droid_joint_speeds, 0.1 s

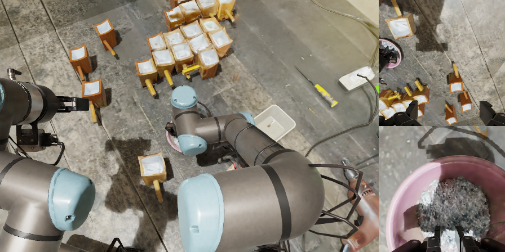R joints 100 -72 119 -137 -90 -150, 470 -2 31, 0 0 -100, -34 -94 0, 24. L joints 73 -126 111 -104 -81 -15, 379 284 443, 50 0 -87, -1 100 0, 88. Camera 29 4 1024, 45 -3 -89, -2 -100 2

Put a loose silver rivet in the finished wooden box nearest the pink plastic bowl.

[0.00, 0.00, 0.00, 0.00, 0.00, 0.00, 0.83, 0.00, 0.00, 0.00, 0.00, 0.00, 0.00, 0.00]
